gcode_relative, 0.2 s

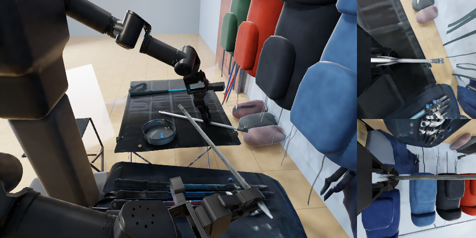R 600 -356 183, 95 31 0, 0 0 100, 13. L 607 218 20, 31 -15 -94, -44 -90 0, 14. Camera 384 -659 627, 7 83 -56, 100 -8 0

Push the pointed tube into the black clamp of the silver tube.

T1 G91 G1 X0.0 Y0.0 Z0.0 A0.0 B0.0 C0.0 S0.0
T2 G91 G1 X-2.5 Y2.7 Z18.0 A0.2 B-0.3 C-0.3 S0.0
